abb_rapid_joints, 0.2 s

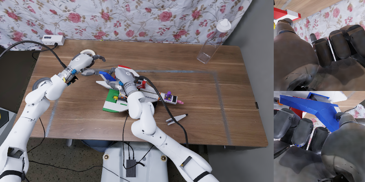R joints -34 -11 -49 -118 -46 -55 25, 556 150 231, 18 68 -71, -97 25 -1, 9, tips -33 -158 229, -32 -174 230, -13 -144 135, 8 -147 132, 28 -154 129. L joints 31 52 29 -79 21 -30 2, 643 194 209, 32 -52 -79, 91 -8 41, 50, tips -65 136 226, -65 197 227, -25 147 126, -5 154 128, 13 161 121. Camera 149 4 947, 43 0 -90, 2 -100 1
T_ROB_R: MoveAbsJ [-34.0,-10.8,-49.4,-117.7,-46.2,-55.0,24.7], vmax, fine, tool0;
T_ROB_R: g_MoveTo 9.0;
T_ROB_R: Set_thumb [-33.5,-157.6,228.5];
T_ROB_R: Set_index [-32.0,-173.8,230.0];
T_ROB_R: Set_middle [-13.0,-144.2,134.9];
T_ROB_R: Set_ring [7.9,-146.9,131.7];
T_ROB_R: Set_little [28.5,-154.0,128.9];
T_ROB_L: MoveAbsJ [31.0,52.4,29.1,-78.6,20.9,-30.1,2.4], vmax, fine, tool0;
T_ROB_L: g_MoveTo 50.0;
T_ROB_L: Set_thumb [-64.8,136.3,226.2];
T_ROB_L: Set_index [-64.7,197.4,226.7];
T_ROB_L: Set_middle [-24.8,147.1,125.9];
T_ROB_L: Set_ring [-5.4,153.7,128.3];
T_ROB_L: Set_little [12.7,160.8,120.6];

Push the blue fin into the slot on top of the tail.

T_ROB_R: MoveAbsJ [-34.8,-11.3,-49.0,-117.6,-45.9,-54.6,24.3], vmax, fine, tool0;
T_ROB_R: g_MoveTo 0.0;
T_ROB_R: Set_index [-31.8,-173.3,229.9];
T_ROB_L: g_MoveTo 53.2;
T_ROB_L: Set_index [-64.6,197.2,226.7];
